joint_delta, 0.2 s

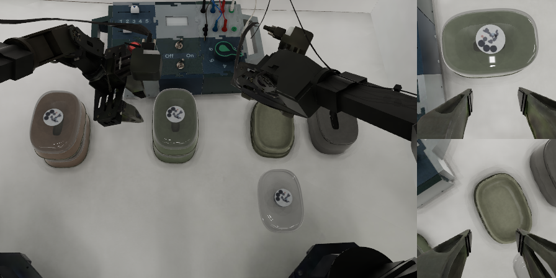R joints 25 7 32 -26 44 72, 353 -193 138, 26 -20 -94, -48 -87 5, 47. L joints -20 17 21 -37 50 97, 347 67 128, -5 -46 -89, -100 7 2, 48. Camera 4 -2 767, 39 -9 -92, -4 -100 8

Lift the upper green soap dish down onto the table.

R518475552492382298499 L500500501499499499501
